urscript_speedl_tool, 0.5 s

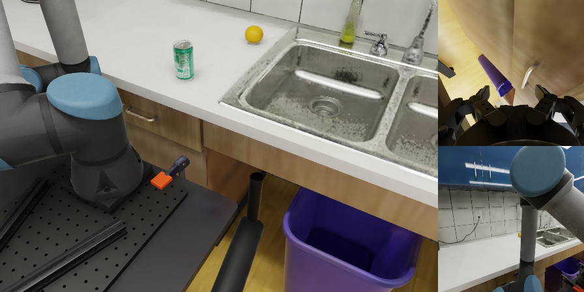R -314 698 884, 85 52 2, 38 -65 65, 85. Camera 586, 0 68 74, 100 0 0

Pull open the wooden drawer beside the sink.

speedl(in_tool([0.009, 0.003, 0.050, 0.00, 0.00, 0.00]), a=5)
rq_move(0)
